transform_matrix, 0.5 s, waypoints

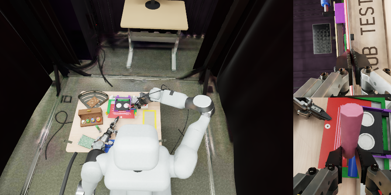R 494 93 185, 7 61 -79, 99 7 15, 20. L 451 215 58, 92 -39 0, 0 -1 -100, 3. Camera -104 -27 1366, 51 0 -86, 3 -100 2
right matrix: -0.149 0.986 0.070 0.494 0.786 0.075 0.613 0.093 0.600 0.147 -0.787 0.185; gripper: 0.020
left matrix: -0.390 0.000 0.921 0.451 -0.921 -0.008 -0.390 0.215 0.007 -1.000 0.003 0.058; gripper: 0.003

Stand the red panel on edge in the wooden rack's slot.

right matrix: -0.447 0.893 -0.056 0.542 0.765 0.414 0.493 0.035 0.464 0.177 -0.868 0.192; gripper: 0.006
left matrix: -0.401 0.000 0.916 0.423 -0.916 -0.011 -0.401 0.214 0.011 -1.000 0.004 0.057; gripper: 0.000
